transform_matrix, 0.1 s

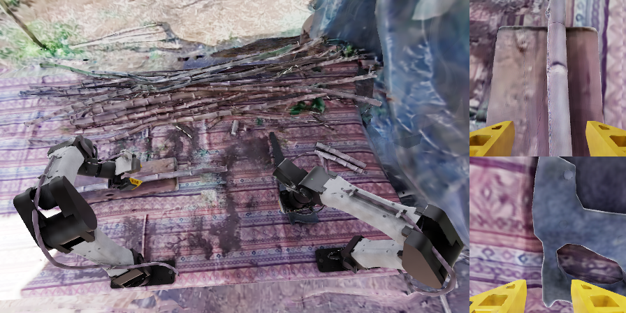R 179 -164 56, 2 4 -100, 16 -99 -4, 32. L 317 351 70, 8 -66 -75, -99 -11 -1, 51. Camera 4 36 872, 41 -3 -91, -7 -100 0
right matrix: 0.987 0.159 0.021 0.179 0.158 -0.987 0.040 -0.164 0.027 -0.036 -0.999 0.056; gripper: 0.032
left matrix: 0.077 -0.994 0.083 0.317 -0.745 -0.113 -0.657 0.351 0.662 -0.011 -0.749 0.070; gripper: 0.051

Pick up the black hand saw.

right matrix: 0.989 0.146 0.011 0.173 0.146 -0.989 0.029 -0.164 0.015 -0.027 -1.000 0.034; gripper: 0.031
left matrix: 0.118 -0.990 0.074 0.310 -0.736 -0.137 -0.663 0.335 0.667 0.024 -0.745 0.055; gripper: 0.050
